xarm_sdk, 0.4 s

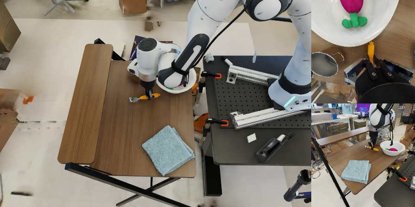R 620 11 36, 2 0 -100, -29 96 -1, 21. Camera 546 689 1057, 3 -53 -85, -100 -6 0
arm.set_servo_cartesian([619.8, 10.7, 35.6, -179.5, 0.8, -162.9])
arm.set_gripper_position(203)

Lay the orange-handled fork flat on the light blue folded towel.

arm.set_servo_cartesian([615.7, 11.4, 65.0, -180.0, -0.2, -163.1])
arm.set_gripper_position(0)
